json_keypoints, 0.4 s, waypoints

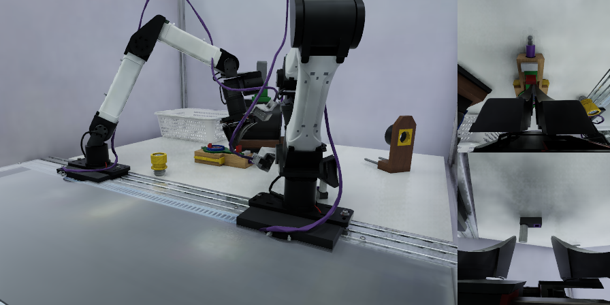R 156 -310 45, 16 -20 -97, 79 61 1, 83. L 277 2 65, -3 -29 -96, -100 -2 3, 0. Camera -598 -497 284, 83 50 -23, 51 -86 0
{"right": {"points": [137.0, -286.3, 161.2, 116.0, -341.7, 44.9, 196.8, -278.6, 45.5]}, "left": {"points": [280.5, 37.0, 179.7, 267.1, 2.2, 65.2, 287.1, 2.5, 64.5]}}

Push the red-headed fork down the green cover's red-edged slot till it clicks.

{"right": {"points": [134.1, -285.6, 153.1, 113.5, -341.0, 36.6, 194.8, -277.3, 37.7]}, "left": {"points": [279.7, 36.2, 171.4, 264.3, 2.2, 56.9, 284.3, 2.4, 56.0]}}
